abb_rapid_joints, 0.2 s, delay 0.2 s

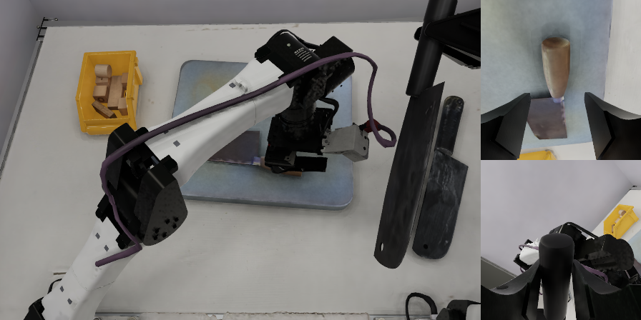R joints -15 84 54 74 -74 98, 325 -205 404, 41 89 19, 62 -12 -77, 33. L joints -49 143 140 -81 10 57, 322 -53 101, -6 -18 -98, -98 21 2, 66. Camera 1 8 736, 43 3 -90, 1 -100 -3
T_ROB_R: MoveAbsJ [-14.6,84.1,53.9,74.1,-73.9,97.9], vmax, fine, tool0;
T_ROB_R: g_MoveTo 33.0;
T_ROB_L: MoveAbsJ [-48.6,142.7,140.3,-80.7,9.9,56.6], vmax, fine, tool0;
T_ROB_L: g_MoveTo 65.7;

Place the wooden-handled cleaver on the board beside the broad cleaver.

T_ROB_R: g_MoveTo 0.0;
T_ROB_L: MoveAbsJ [-48.5,143.3,141.1,-80.9,10.4,56.5], vmax, fine, tool0;
T_ROB_L: g_MoveTo 66.2;
